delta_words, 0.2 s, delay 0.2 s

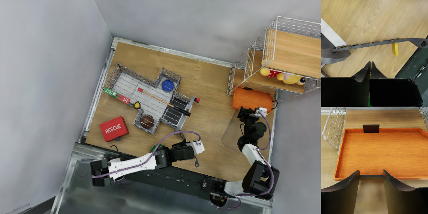R 512 1041 196, 22 28 94, 97 1 -23, 44. L 128 978 -27, 60 77 23, 35 1 -94, 0. Camera 1117, 0 98 19, 100 0 0

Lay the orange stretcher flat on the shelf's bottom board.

R right 14 up 1 away 59 tipaway 0 close 44 L right 0 tipaway 0
